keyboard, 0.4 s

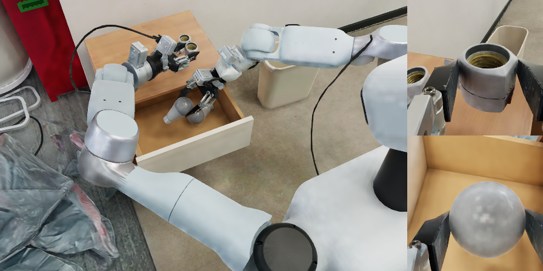R -58 943 753, -72 63 -27, -49 -20 85, 58. L -33 847 903, 67 26 70, 71 7 -70, 46. Camera 1393, 0 82 57, 100 -1 0

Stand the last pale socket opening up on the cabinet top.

R> a21 f42 w1 k3 e1 l2 x41 L> d3 f23 w17 k1 e1 l5 x46
